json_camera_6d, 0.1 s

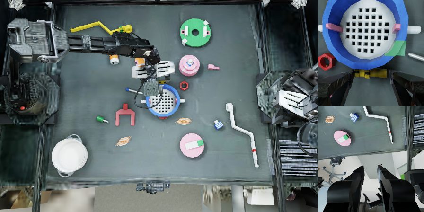R 331 45 731, -26 48 84, 94 32 11, 21. L -2 -92 1011, 17 42 89, -98 10 14, 54. Camera 990, 0 -24 -97
{"right": {"position": [0.331, 0.045, 0.731], "rotation": [0.215, -0.815, 0.539, 0.940, 0.322, 0.111], "gripper": 0.021}, "left": {"position": [-0.002, -0.092, 1.011], "rotation": [0.031, 0.900, -0.435, -0.985, 0.102, 0.142], "gripper": 0.054}}

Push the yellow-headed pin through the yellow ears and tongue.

{"right": {"position": [0.329, 0.053, 0.738], "rotation": [0.221, -0.829, 0.514, 0.946, 0.311, 0.096], "gripper": 0.021}, "left": {"position": [0.002, -0.093, 1.013], "rotation": [0.028, 0.899, -0.438, -0.982, 0.107, 0.156], "gripper": 0.013}}
